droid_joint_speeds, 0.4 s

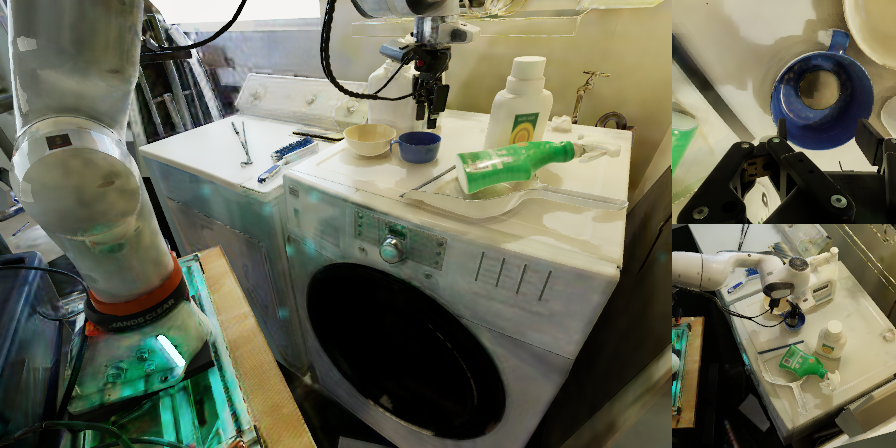R joints 8 23 1 -91 1 117 27, 669 116 182, 0 2 -100, 32 95 2, 61. Camera 100 -475 441, 37 73 -57, 87 -49 -7

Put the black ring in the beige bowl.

[0.01, 0.10, -0.02, 0.14, 0.00, -0.04, 0.10, 0.29]
